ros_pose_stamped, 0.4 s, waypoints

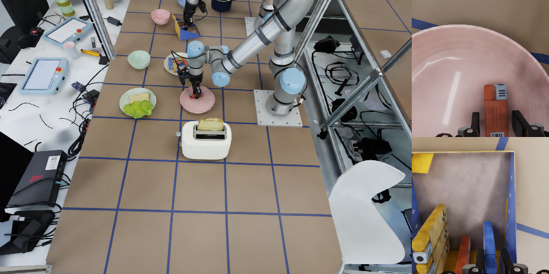R 564 -225 76, 25 9 -97, -35 94 -1, 19. L 473 310 22, -2 5 -100, 30 -95 -6, 38. Camera 456 1138 999, -4 -49 -87, -100 -1 5
right_pose: {position: {x: 0.5637, y: -0.2246, z: 0.0755}, orientation: {x: -0.178, y: 0.975, z: 0.021, w: 0.130}}
right_gripper: {position: 0.0188}
left_pose: {position: {x: 0.4734, y: 0.3097, z: 0.0217}, orientation: {x: -0.988, y: -0.153, z: 0.007, w: 0.028}}
left_gripper: {position: 0.0381}

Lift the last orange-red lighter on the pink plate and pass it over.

right_pose: {position: {x: 0.5625, y: -0.2234, z: 0.0891}, orientation: {x: -0.179, y: 0.975, z: 0.023, w: 0.129}}
right_gripper: {position: 0.0183}
left_pose: {position: {x: 0.4742, y: 0.3090, z: 0.0291}, orientation: {x: -0.988, y: -0.152, z: 0.006, w: 0.026}}
left_gripper: {position: 0.0002}
